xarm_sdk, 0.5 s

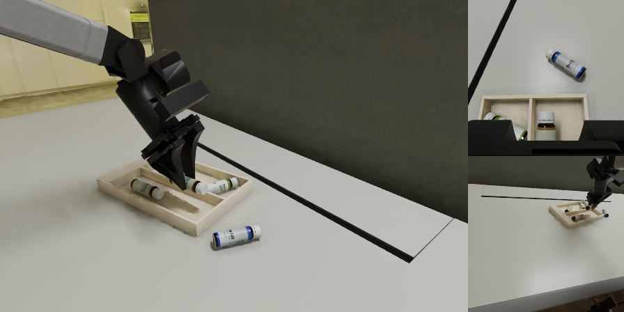R 561 -37 59, 28 -57 -78, -95 -27 -15, 20. Camera 308 -485 349, 57 70 -43, 77 -64 -1
arm.set_servo_cartesian([560.5, -36.9, 59.4, -169.2, -37.8, -81.1])
arm.set_gripper_position(235)

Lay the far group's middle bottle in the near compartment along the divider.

arm.set_servo_cartesian([567.1, -36.9, 22.7, -169.2, -37.9, -81.4])
arm.set_gripper_position(381)
